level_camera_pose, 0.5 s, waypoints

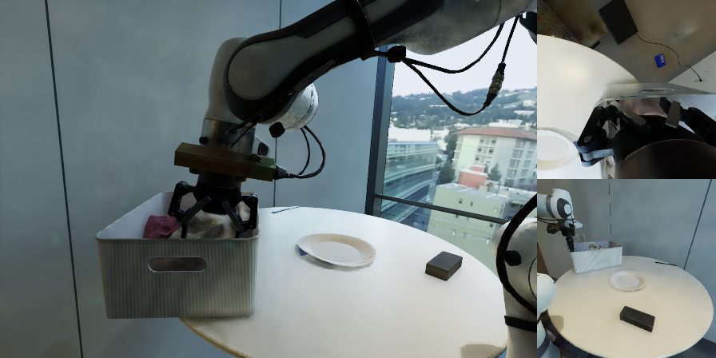R -102 199 449, -17 99 -3, -98 -17 -8, 87. Camera 339, 0 16 99, 100 -3 0
R475550362483599497402483492087

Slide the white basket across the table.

R477551359483599499402483492087
